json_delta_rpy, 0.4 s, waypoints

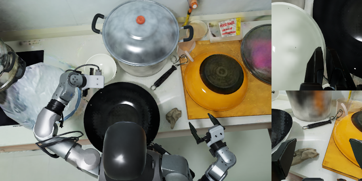R 175 -270 178, 87 41 -27, 42 -91 -4, 82. L 326 151 166, 19 -49 -85, -97 3 -23, 6. Camera 33 -23 1023, 30 2 -95, 2 -100 -1

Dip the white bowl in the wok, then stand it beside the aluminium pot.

{"right": {"position": {"x": 0.0, "y": 0.0, "z": 0.1}}, "left": {"position": {"x": 82.8, "y": 10.8, "z": -25.0}, "rotation": {"roll": -2.1, "pitch": -2.0, "yaw": 21.0}, "grip": 0.00}}
